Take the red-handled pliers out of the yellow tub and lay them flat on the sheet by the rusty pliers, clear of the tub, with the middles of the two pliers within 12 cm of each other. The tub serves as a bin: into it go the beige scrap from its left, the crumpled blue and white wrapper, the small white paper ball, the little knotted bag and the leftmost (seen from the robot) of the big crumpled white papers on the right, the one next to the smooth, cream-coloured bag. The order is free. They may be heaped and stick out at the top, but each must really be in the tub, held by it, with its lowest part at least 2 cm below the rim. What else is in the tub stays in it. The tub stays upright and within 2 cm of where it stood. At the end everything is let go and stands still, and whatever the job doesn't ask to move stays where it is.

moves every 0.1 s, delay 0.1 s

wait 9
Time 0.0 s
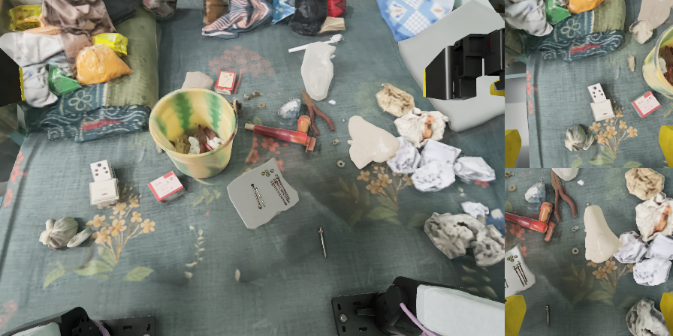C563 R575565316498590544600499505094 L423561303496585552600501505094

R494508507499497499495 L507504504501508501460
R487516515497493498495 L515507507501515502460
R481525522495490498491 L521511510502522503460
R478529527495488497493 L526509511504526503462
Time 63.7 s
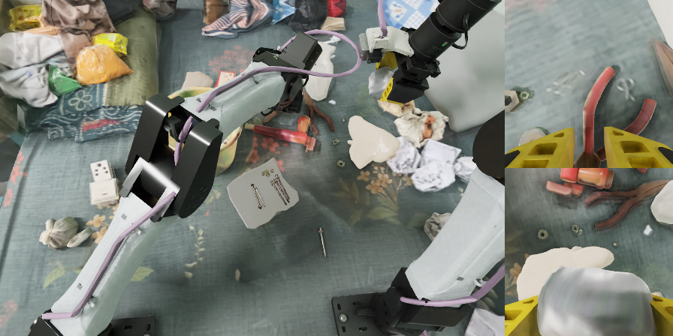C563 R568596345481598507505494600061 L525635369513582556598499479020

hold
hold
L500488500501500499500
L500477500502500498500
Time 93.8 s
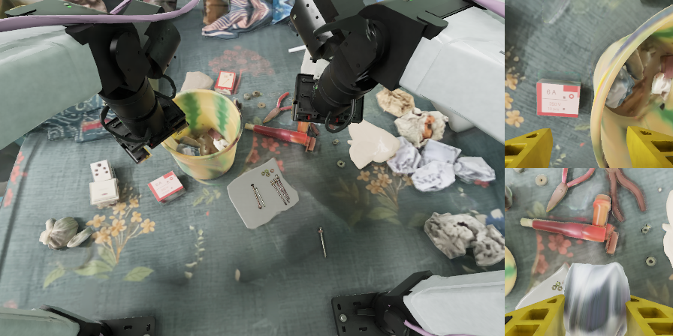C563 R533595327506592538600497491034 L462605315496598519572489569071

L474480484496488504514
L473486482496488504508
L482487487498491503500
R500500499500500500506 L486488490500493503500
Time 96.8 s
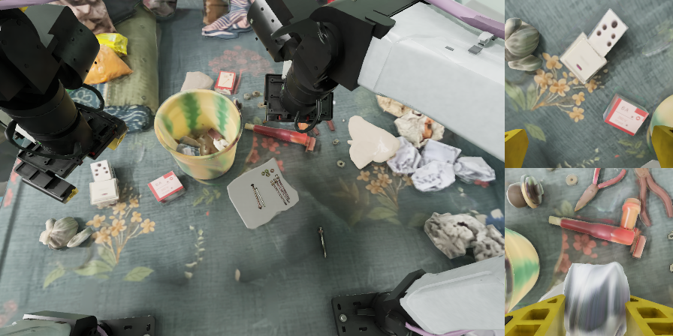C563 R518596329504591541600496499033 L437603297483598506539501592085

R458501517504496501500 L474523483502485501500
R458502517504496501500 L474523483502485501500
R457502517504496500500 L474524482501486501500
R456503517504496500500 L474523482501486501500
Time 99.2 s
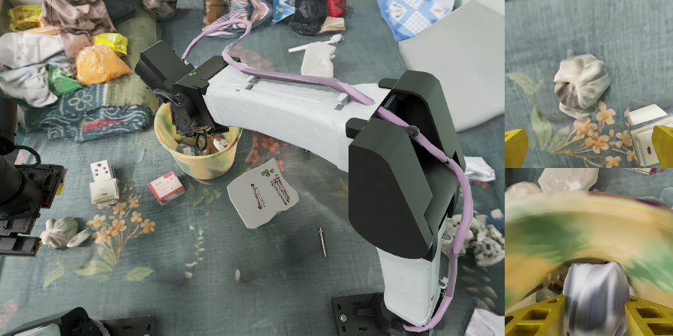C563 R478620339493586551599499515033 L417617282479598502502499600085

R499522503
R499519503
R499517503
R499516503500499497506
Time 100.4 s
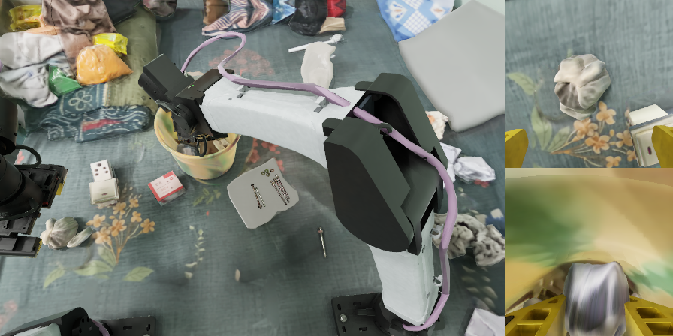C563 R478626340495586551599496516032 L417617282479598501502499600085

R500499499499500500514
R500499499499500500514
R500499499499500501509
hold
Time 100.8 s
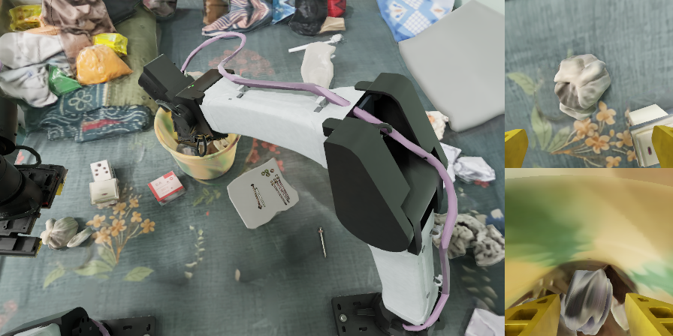C563 R478626340495586551599496516045 L417617282479598501502499600085

hold
hold
R500484499 L498511496500502500500
R500469500 L496522493500504500500
R499469500 L496520495501504500500
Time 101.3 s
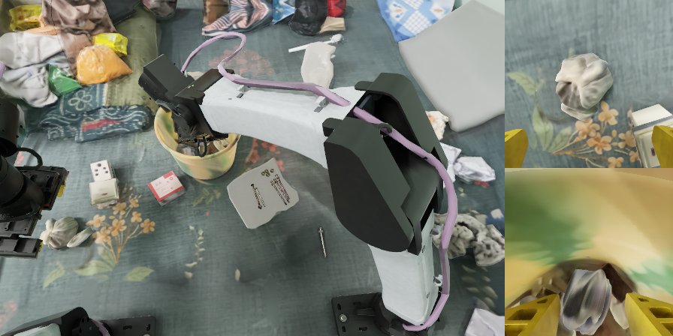C563 R478626340496586550599495516045 L417619280480598499503501600085

R498458501 L493516503503503501500
R501454499 L491514510506503502500
R502443499 L490520509505502502500
R502449499 L492517508504501502500
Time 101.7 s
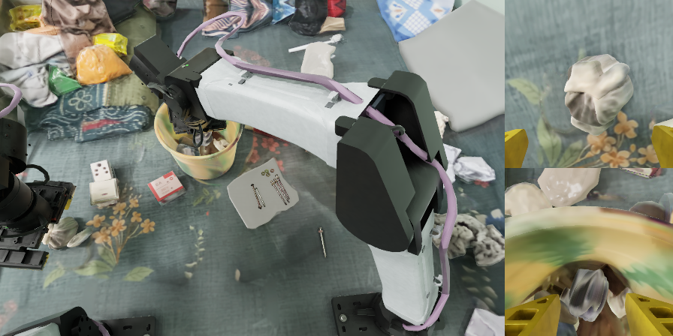C563 R477617340496587550599495516045 L416626277481598498505503600085

R510451496500502502500 L492518510504501502500
R518452494499503501500 L490519511505501502500
R518455495499503501500 L491518509505501502500
R527457496499510504500 L491516509504501502500
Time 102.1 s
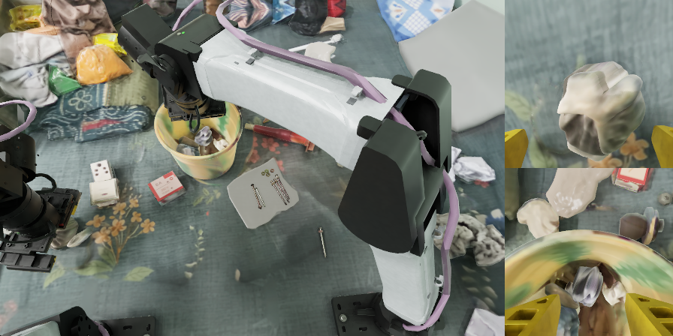C563 R478606339497587549599494516045 L415634277481598497505504600085

R538464497498517506500 L491513511505501502500
R548473496497521507540 L492509511505501502500
R553481495496523507540 L494504509504500502500
R553487494495523507530 L495500508504501502500
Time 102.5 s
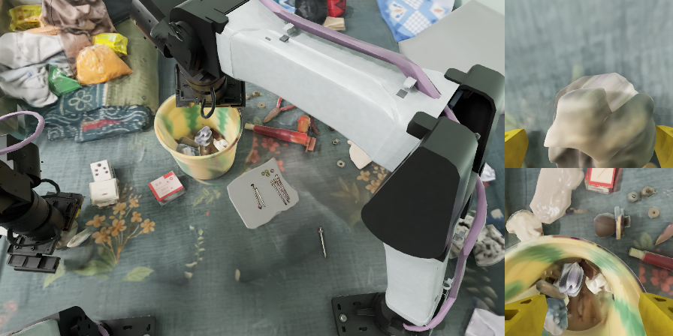C563 R490599339502588547600498500085 L414638278481598499506502600085

R550489494495523507510 L496499507503500502500
R549490494496523507505 L496499506503500501500
R549491493496522507500 L496499505
R548492492496522507500 L497499504502500501460
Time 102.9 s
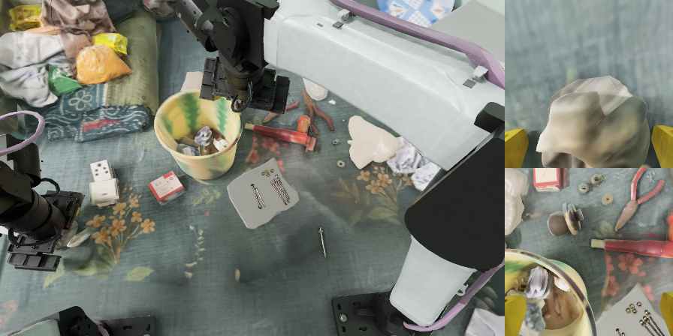C563 R506599338508591541598501478094 L413638279480598501506500600085

R548493493496522508500 L498499503501501501460
R547496492496522507500 L499499502501501501464
R547498492496522507500 L499499501500500500475
R546499492497522507500 L500499501500500500475
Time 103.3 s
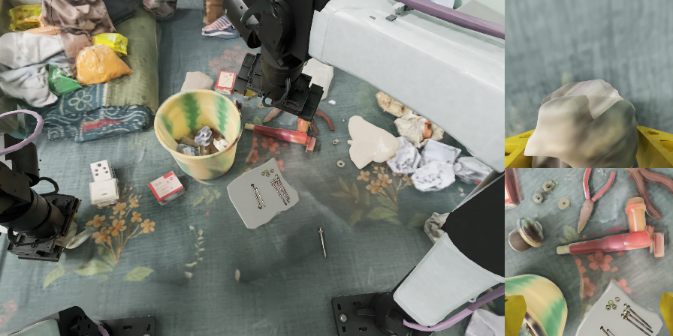C563 R519600338512593536591504460094 L413638279480598502506499600058

R546500492497522507500 L500499500500500500474
R546500492497521507500
R545499492497521507500
R544500492497521507500 L501492500
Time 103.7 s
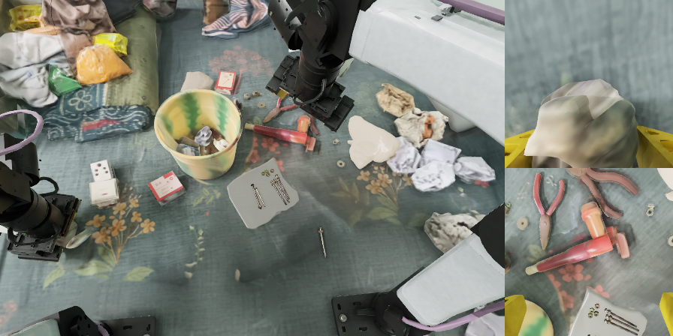C563 R534602336515595529580505441094 L413638279480598502506499600058

R543500492497521507500 L503485500
R543501491496521507500 L506470500
R543501491496521506500 L507457502
R544502490496521506500 L506465501
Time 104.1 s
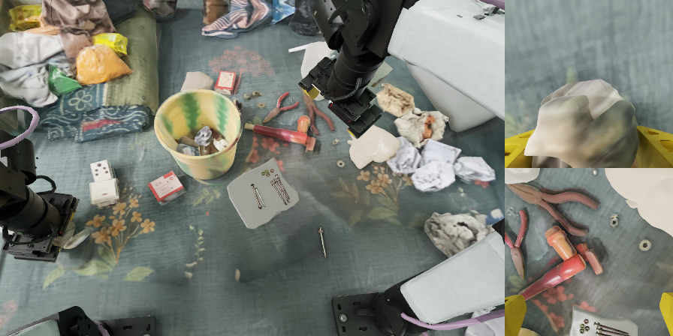C563 R551605336516597521563506423094 L413632280479598503507499600058

R543502489496520506500 L506480497
R543502488495520506500 L505494492497498499490
R542501488495520506500 L504497493497498499490
R542502488495520506500 L502496497
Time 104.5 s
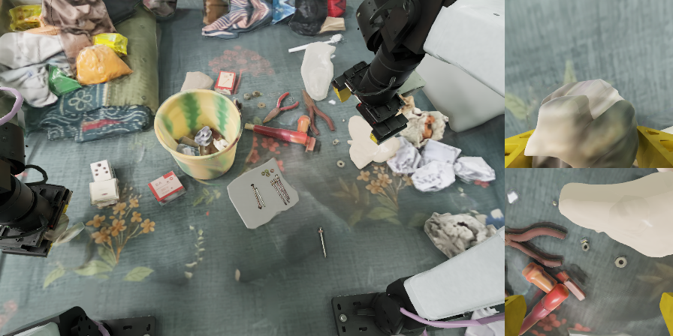C563 R565607335515598513545505411094 L414628280480598502507499600058

R542504487495520506500 L502496499
R541506487494520506500 L501496500
R540508487493520506500 L500496502
R525508489494513504500 L499497502
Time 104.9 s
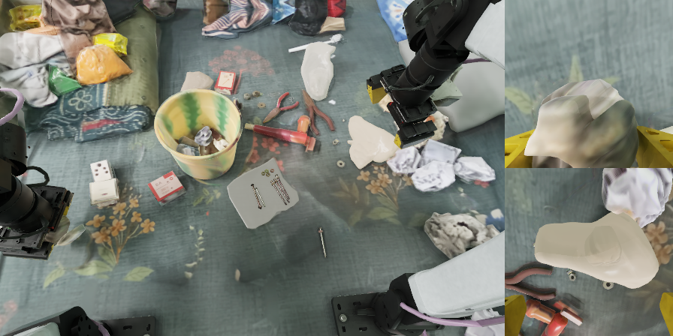C563 R580608333512599508524505403094 L415627279480598501506501600058

R522507491494512504500 L499498502
R521504493495512504500
R522503494495512504500
R519502495496510503500
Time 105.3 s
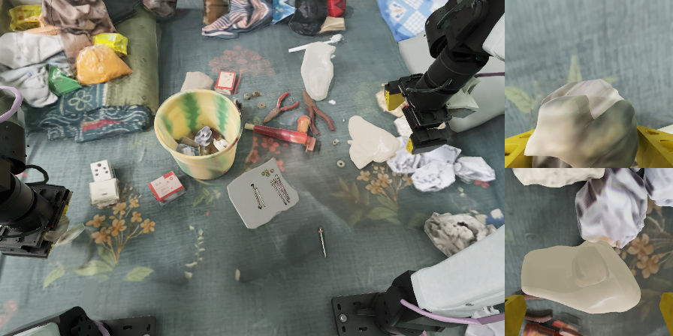C563 R588611331510599502512501401094 L415627279480598501505500600058

R514501495497508503500
R511500495497507503500
R512500495497508503500
R512500495497507503500
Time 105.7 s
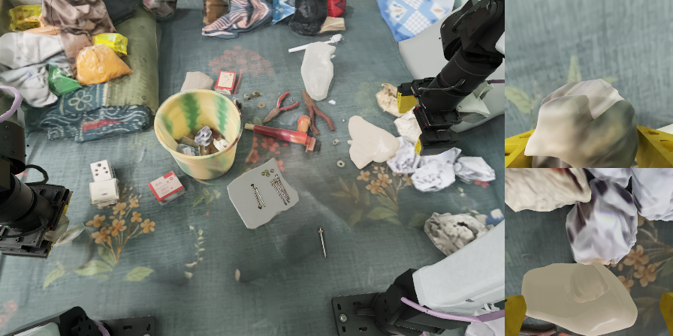C563 R592612331509600500507500400094 L415627279480598501505500600058

R509500495497507503500
R508499495497506503500
R508499495497506502500
R509499495497506502500
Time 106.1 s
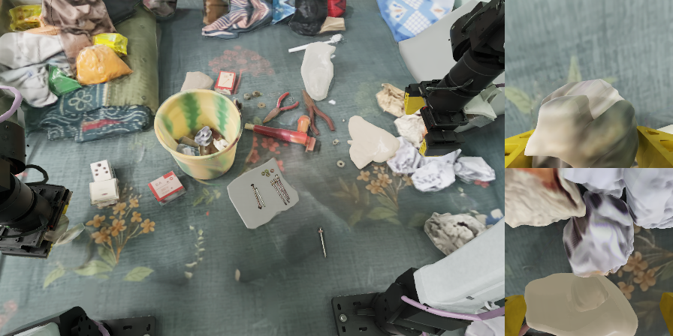C563 R596612331507600499501498400094 L415627279480598501505500600058

R506499495498505502500
R504499495498504502500
R501498495498503502500
R500498496498502502500
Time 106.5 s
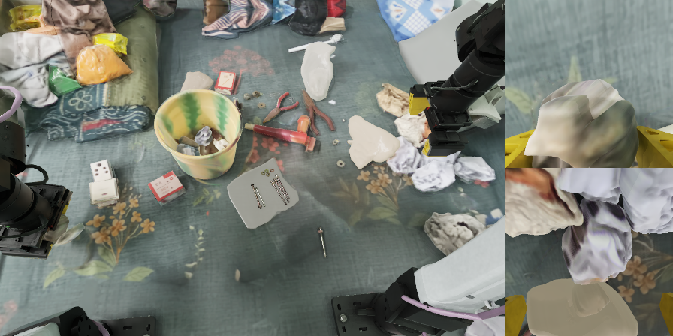C563 R597613330507600498499498400094 L415627279480598501505500600058

R500498496498502502500
R501498496498502502500
R501499496
R500500497
R499500498
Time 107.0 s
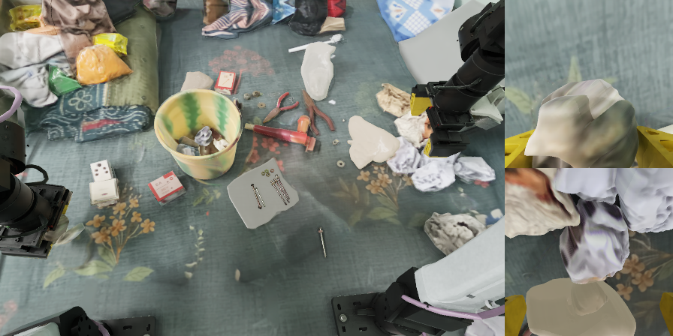C563 R598612329505600497497497400094 L415627279480598501505500600058

hold
hold
hold
R501510500 L505495504501508501490
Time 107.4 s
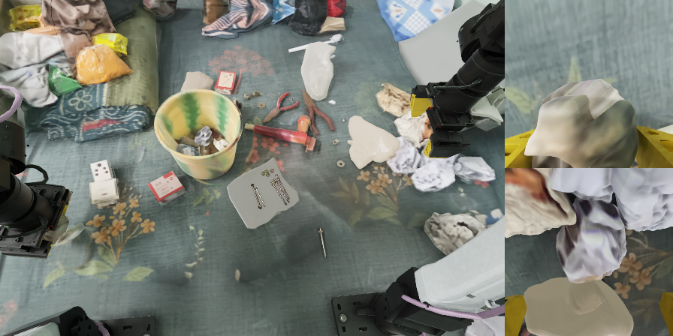C563 R597612329505600496497496400094 L415627279480598501505500600058

R501520500 L510489508502516501490
R502532499 L515484511502523502490
R503541499 L516483511501526502490
R504543502 L518484509499527501490
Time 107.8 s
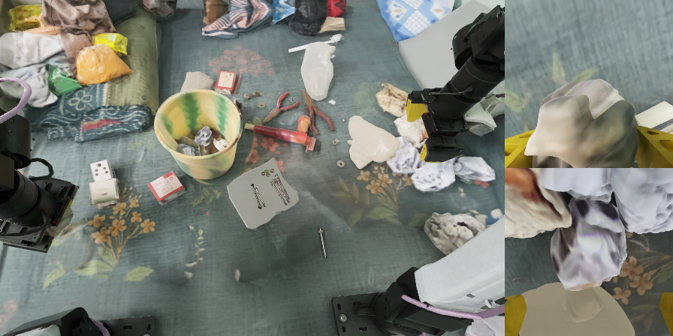C563 R597617328504600494497495400094 L418623283478597509521496598058

R505542505 L517486507498528501490
R505536506504499499500 L518486507498528501490
R505532506504499498500 L518485507499528501490
R504526506504499498500 L519485508499529501490
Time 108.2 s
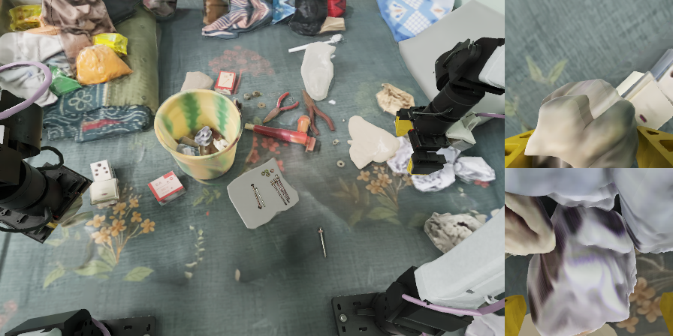C563 R598629327504600493496493400094 L423618287479596516547496588058

R503522505503499499500 L519485508499529500490
R503516503 L520485509499529500490
R502510502 L521485509499529500490
R502506500 L521485510499530500490
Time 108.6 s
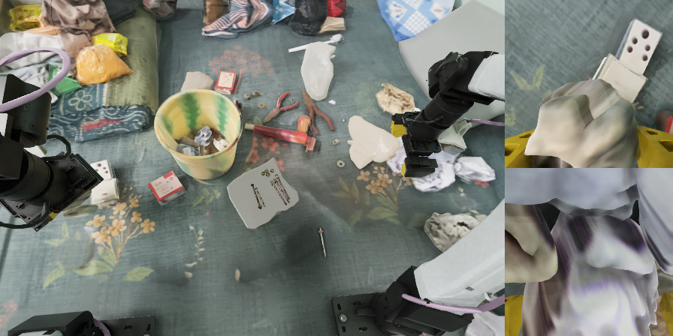C563 R599634329505600495495496400094 L428612291481596522569497572058

R501505499 L521485510500530500490
R500505498 L521485510500530499490
R500506498 L522486510500530499490
R500505498500498500460 L523486511500530500490
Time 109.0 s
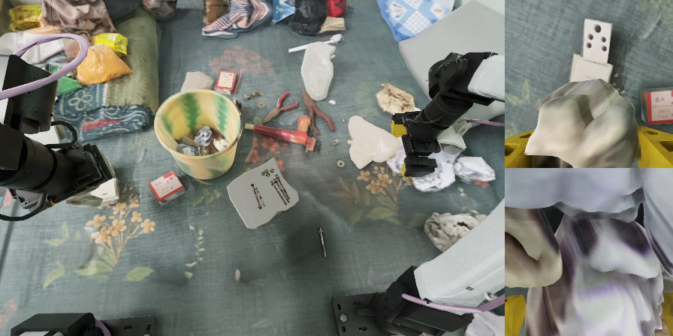C563 R599635329505600496495496400094 L434607295487595528587498550058

R500503499500499499460 L523488512500531500490
R501501500500499499475 L523490513499531500490
R501501500500499499477 L523493513499531500490
R501501500500499499477 L525494514499531500490
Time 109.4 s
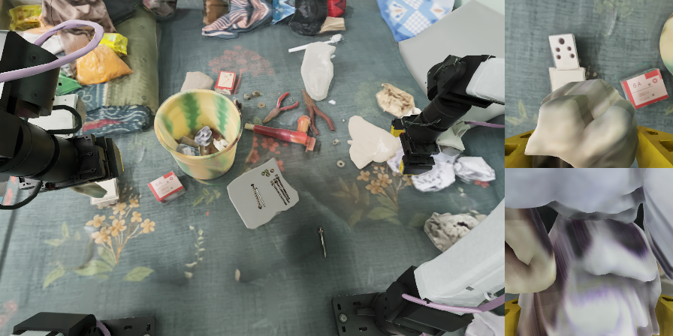C563 R599636329505600496496496400074 L440601299494594533598499520058

R501500500500500499477 L526495514499531499490
R501500500 L526496515500531498490
L527497515500531497490
R500493500 L528499516500531496490
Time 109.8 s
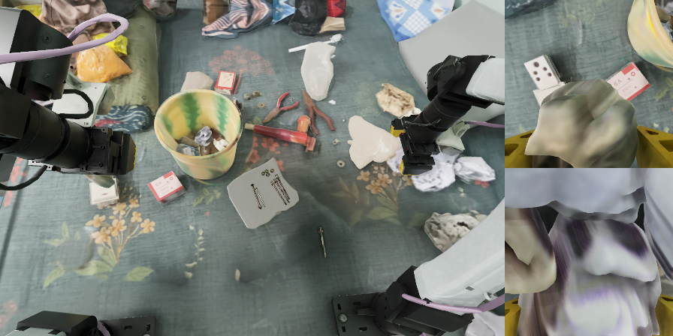C563 R599636329505600496497496400074 L446599303502594533600501491058

R500485500 L529499517501532496490
R499471500 L529500517501530495490
R497456500 L528501517501529495490
R497452501 L525501515502524495490
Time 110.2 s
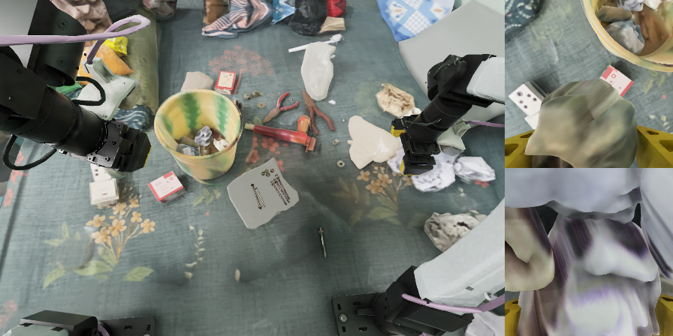C563 R599634329505600495497495400074 L453598307512595530594499465058

R497445500 L525501515502524495490
R496442497 L526501515502525494490
R495450495 L524500515502521494490
R494463493 L526501516502523494490
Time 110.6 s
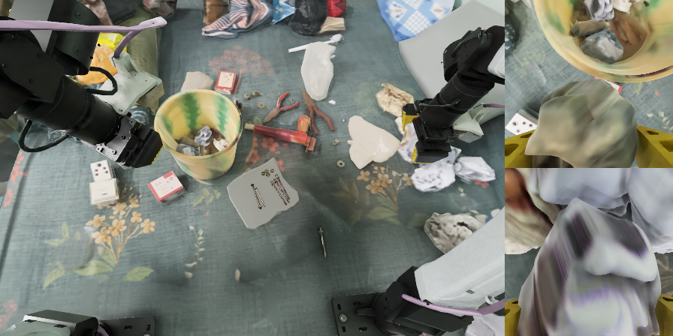C563 R600621331505600497497497400074 L458598311519594527584498446058

R494476492 L528501516502526494490
R494482493 L531500518502529493490
R495483497 L532501518502531493490
R496483499 L532502515501532493490
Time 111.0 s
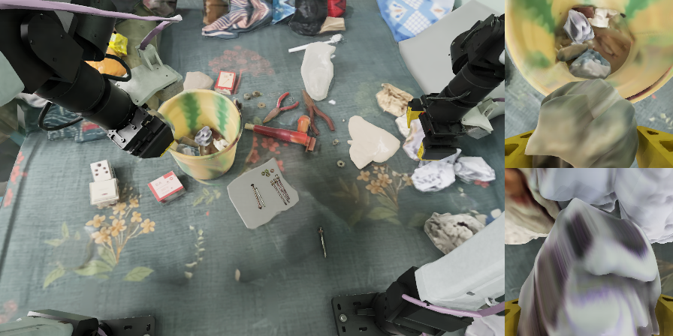C563 R599619329505600494497495400073 L464598316527593524569498428058

R496483500 L532502513500532493490
R497485500 L532502512500532493490
R498489500 L532502511499532493490
R500494500 L532503509499532493490
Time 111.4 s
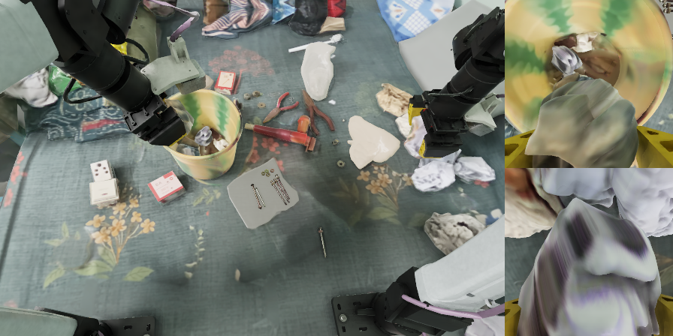C563 R598615329505600496496496400073 L471598322534592517546499411058

L532504508498532493490
L530507506498532493490
R500502500 L528509504497532493490
R500502501 L525513501497530493490
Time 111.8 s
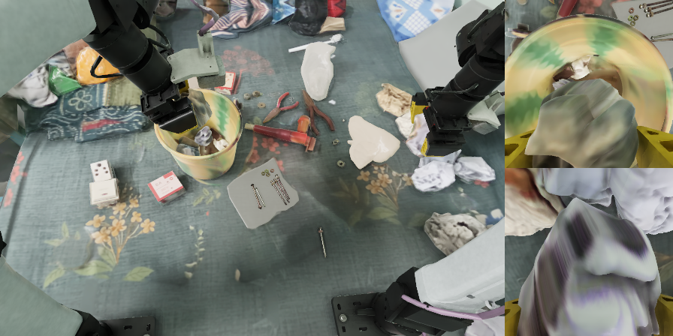C563 R598614329506600496496496400073 L479598328539592508518501402058

R500502500 L523516500496528493490
R500502501 L521527498496520493490
R500502501 L519537497495513493490
R500502500 L515544496495507493490
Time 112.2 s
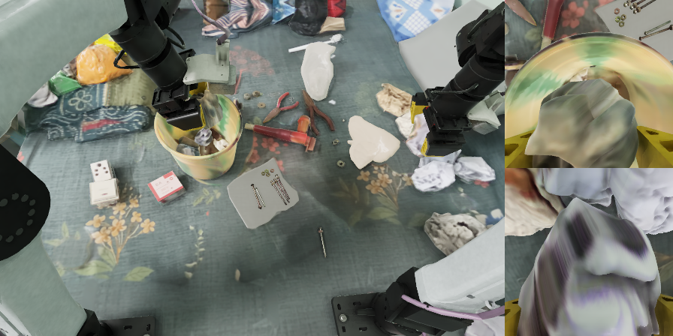C563 R598614329506600496496496400073 L482603330540592500499501400058

R500502500 L512545497496504493490
R500502500 L511541499496502493490
R500502501 L510534500498502493490
R500502500 L510528501498502493490
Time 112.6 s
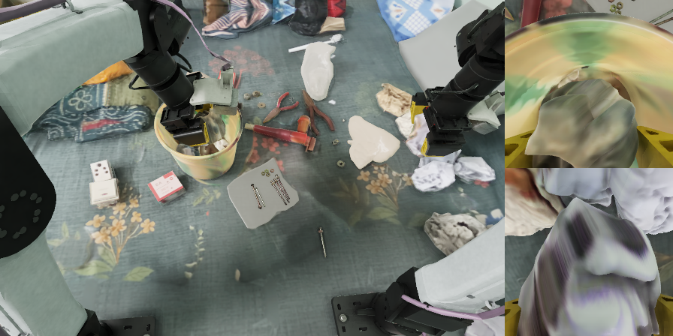C563 R598614329506600496496496400073 L483613329540592497496499400058

R500502500 L510526498497502493490
R500502500 L510523497496502493490
R500502501 L509520496496501494490
R500502500 L509519495495501494490
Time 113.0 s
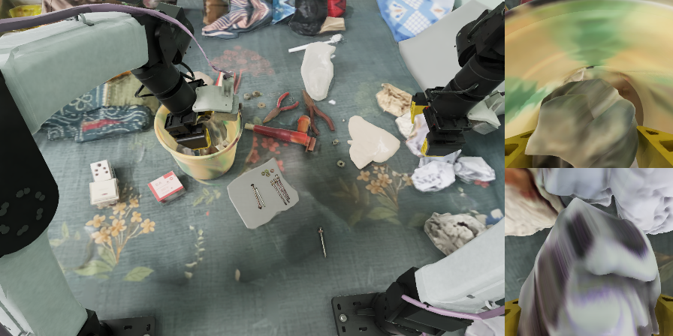C563 R598614329506600496496496400073 L484618330541591499495501400058

R500502500 L509519494495501494490
R500502500 L508521493495501494490
R500502500 L508522492494501494490
L508520492494501494490
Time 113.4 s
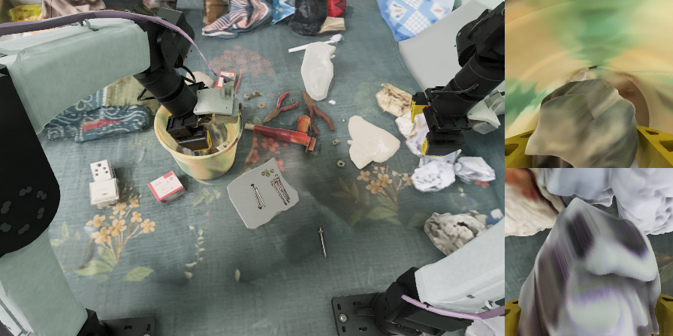C563 R598614329506600497496497400073 L484620331541591500495502400058

R500502499 L508517493494501494490
R500502499 L508514492494501494490
R500502499 L508513491494501494490
L508513491494501494490
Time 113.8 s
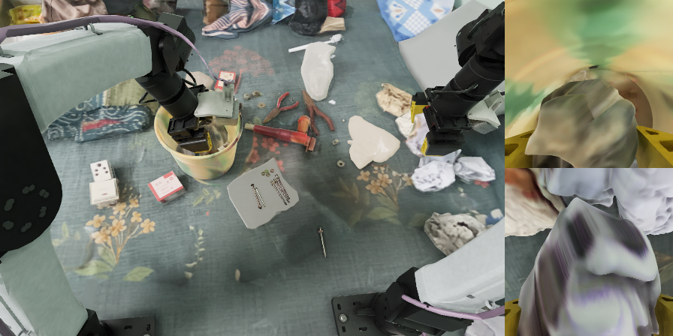C563 R598614329506600497496497400073 L484622331541591500495502400058

L508512491494501494490
L507510492495501495490
L505505495497501496490
L503502497498501498490
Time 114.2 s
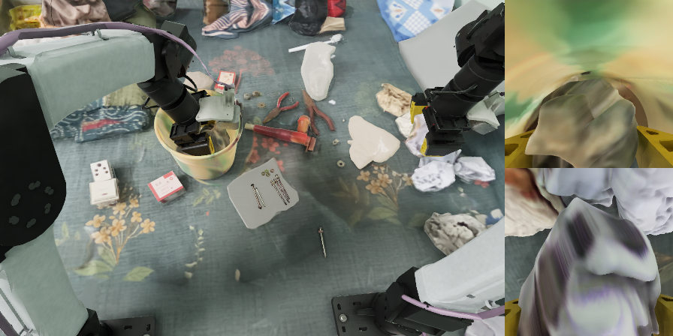C563 R598615329506600496496496400073 L485625329545589496495498400058

L501501499
hold
hold
L500498500
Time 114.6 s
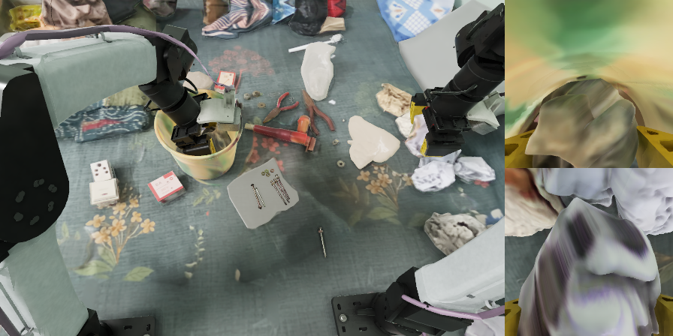C563 R598615329506600496496496400073 L486626328545589494494497400058

L500498501
L500498500
L500498501
L500498501
L500498501
L500498501
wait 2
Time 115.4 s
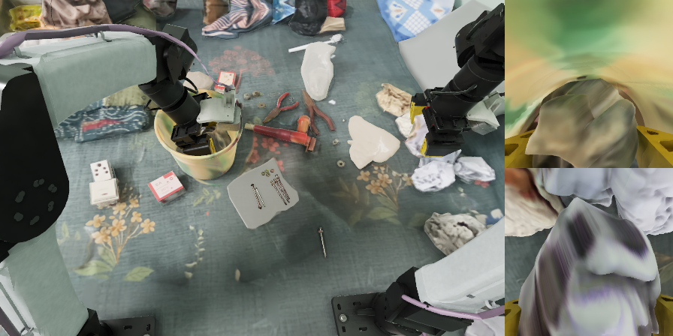C563 R598615329506600496496496400073 L486625328545589494494497400058

hold
hold
L499500500500500500514
L499500500500500500513
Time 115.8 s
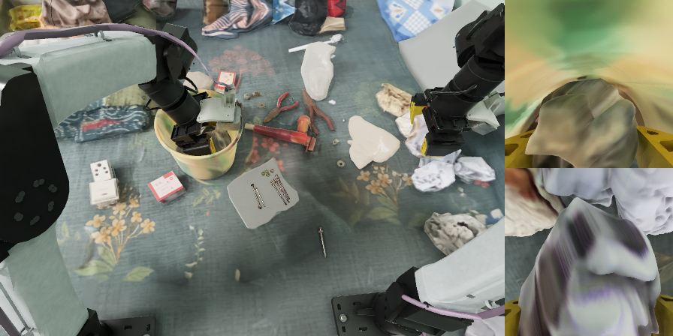C563 R598615329506600496496496400072 L486625328545589494494497400058

L499500500500500500511
hold
hold
hold
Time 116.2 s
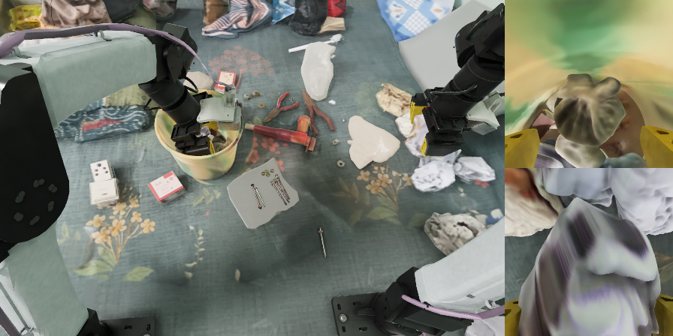C563 R598615329506600496496496400072 L486625329545589494494497400069

R489491500501494500490 L499487500
R478482501501488500490 L499473500
R464470501502481499490 L500452500
R456459500503476499490 L499438498
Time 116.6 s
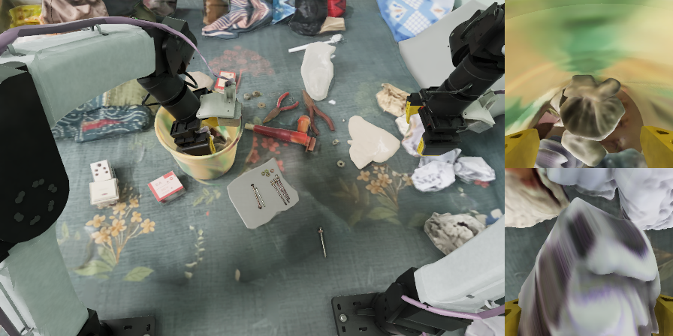C563 R594615329506600495502495400072 L486621330545589495494497400069

R460454500504477498490 L491439492
R466455500505479498490 L484446485499499501500
R476465497503485498490 L482462480497500502500
R474471496503484499490 L473470479499499502500
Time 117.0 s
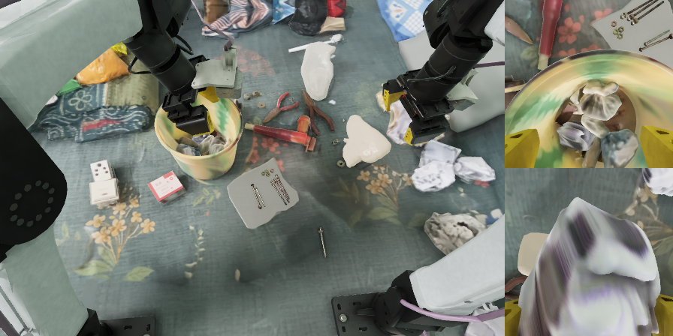C563 R581606331507600499524497403072 L486604331546589496493499400069

R469472496503483499490 L466474481502500502500
R462472498505480499490 L459479480504500502500
R458473500507479499490 L457484478504500502500
R458477500507479499490 L457490478504501503500
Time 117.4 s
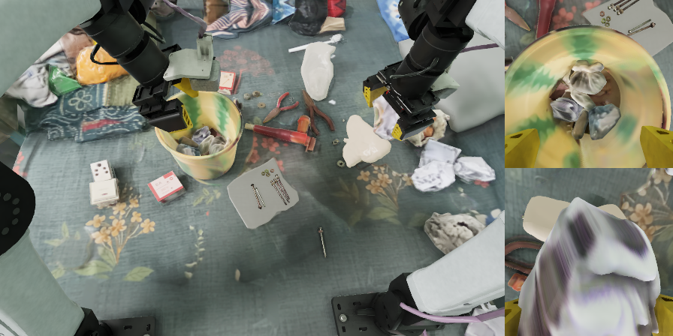C563 R568602331508600501544497410072 L474596326545589498495501400069

R459480500507480499490 L459492479504501503500
R459482502508481499490 L459492480504502503500
R459483503509481499490 L459492480505502504500
R458483505510481500490 L458492479505502504500
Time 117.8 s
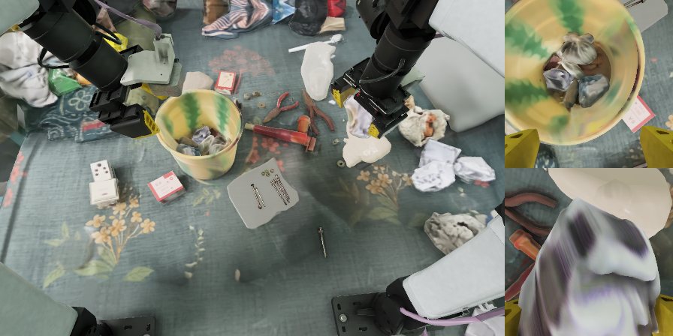C563 R554601330509600504561498421072 L462594322545589502495505400069

R458483507510481501490 L458492478504502504500
R457483508510481501490 L459492478504502504500
R456484510510480501490 L460493478503502503500
R455487510509480501490 L461494476503502503500
